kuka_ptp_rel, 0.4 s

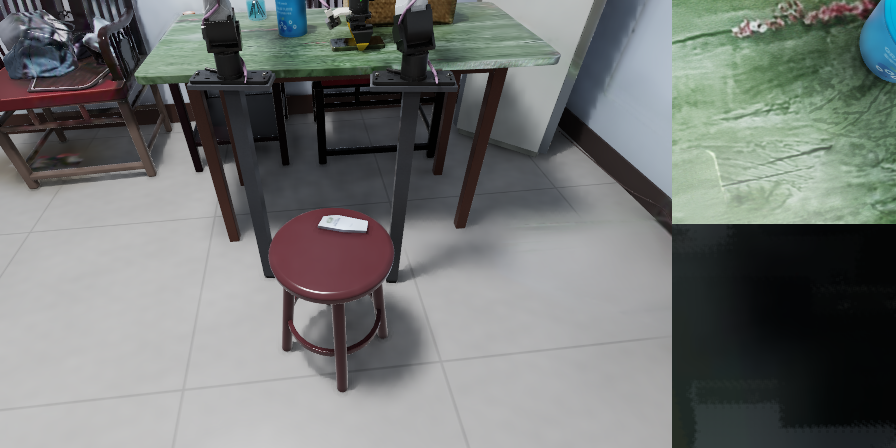R joints 26 109 65 -46 0 -75, 291 -88 12, 0 -1 -100, 98 20 0, 80. L joints 12 77 97 -82 7 11, 280 268 314, 47 -2 -88, -2 -100 1, 94. Camera -982 -116 427, 73 7 -68, 7 -100 -2

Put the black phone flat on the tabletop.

R: PTP_REL {A1 0.00, A2 0.11, A3 0.02, A4 0.00, A5 -0.01, A6 0.00}
R: GRIP(61.8)
L: GRIP(94.4)
